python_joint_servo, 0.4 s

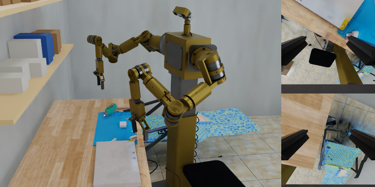R joints -49 41 86 -100 57 135 27, 424 -463 86, -1 0 -100, 4 -100 0, 91. L joints 24 59 -42 -92 -77 119 -82, 395 361 65, -13 -7 -99, 26 -97 3, 91. Camera 902 1735 853, -33 -88 -34, -94 35 0
right.servo_j([-0.849, 0.714, 1.494, -1.752, 1.000, 2.358, 0.474])
right.gripper.move(0.091)
left.servo_j([0.418, 1.030, -0.739, -1.603, -1.344, 2.077, -1.440])
left.gripper.move(0.091)

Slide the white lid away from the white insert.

left.servo_j([0.228, 1.214, -0.420, -1.235, -1.327, 1.840, -1.638])
